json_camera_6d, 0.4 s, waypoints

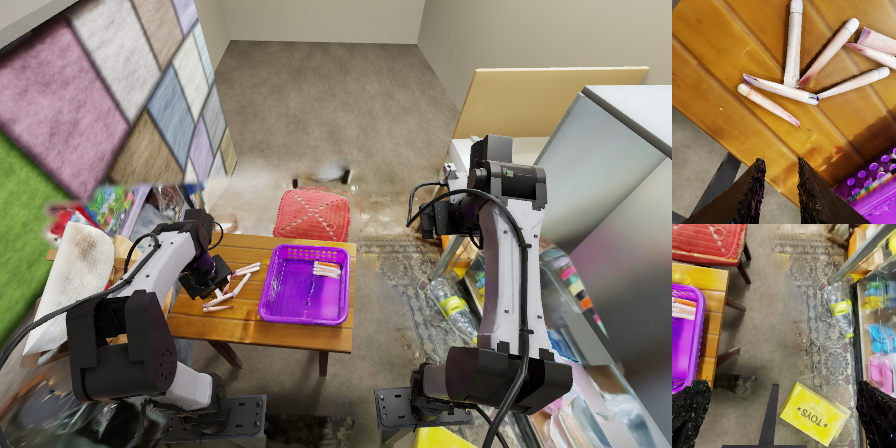R 231 10 652, -3 25 97, 100 -2 4, 94. L -304 170 778, -6 60 80, 73 -52 44, 23. Camera 810, 1 -64 -76
{"right": {"position": [0.231, 0.010, 0.652], "rotation": [-0.032, -0.968, 0.250, 0.999, -0.023, 0.040], "gripper": 0.094}, "left": {"position": [-0.304, 0.170, 0.778], "rotation": [-0.676, -0.613, 0.408, 0.734, -0.515, 0.443], "gripper": 0.023}}

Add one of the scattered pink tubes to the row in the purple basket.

{"right": {"position": [0.231, 0.010, 0.652], "rotation": [-0.032, -0.968, 0.250, 0.999, -0.023, 0.040], "gripper": 0.094}, "left": {"position": [-0.313, 0.193, 0.804], "rotation": [-0.800, -0.461, 0.384, 0.599, -0.604, 0.525], "gripper": 0.024}}
